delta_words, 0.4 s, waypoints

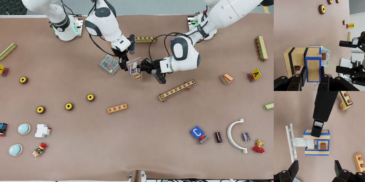R -78 875 495, 24 95 -21, 0 -22 -98, 76. L 2 902 489, -84 52 17, -49 -85 20, 31. Camera 1038, -2 94 35, 100 2 0

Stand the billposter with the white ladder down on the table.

R right 10 up 4 cw 1 tipright 1 close 1 L left 1 up 1 near 1 tipaway 0 close 30
